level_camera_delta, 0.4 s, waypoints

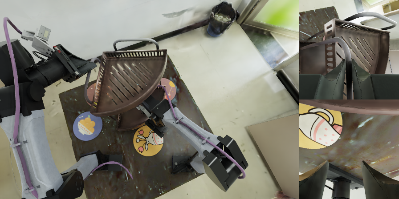R 78 764 95, 1 100 -6, 67 4 74, 55. L -193 443 269, 52 41 75, 68 -73 -7, 10. Camera 838, 0 95 32, 100 0 0

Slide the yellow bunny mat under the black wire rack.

R489499465496439504501 L500509497498502501490
